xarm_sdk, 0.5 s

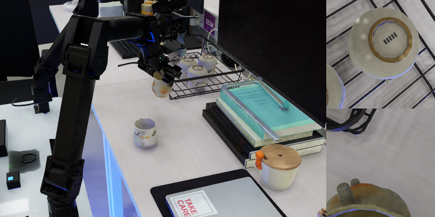R 364 39 130, 36 33 -87, 48 -87 -12, 61. L 504 239 134, 28 -44 -85, -56 -79 23, 86. Camera -10 -1026 674, 29 82 -50, 94 -33 0
right.set_servo_cartesian([364.2, 38.8, 130.2, -171.9, -28.4, 25.3])
right.set_gripper_position(588)
left.set_servo_cartesian([504.1, 238.7, 134.4, 164.9, -28.1, -28.2])
left.set_gripper_position(836)

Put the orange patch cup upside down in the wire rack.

right.set_servo_cartesian([377.5, 29.7, 164.3, -149.5, -36.9, 14.5])
right.set_gripper_position(453)
left.set_servo_cartesian([440.7, 190.2, 169.0, 142.0, -20.5, -10.6])
left.set_gripper_position(848)
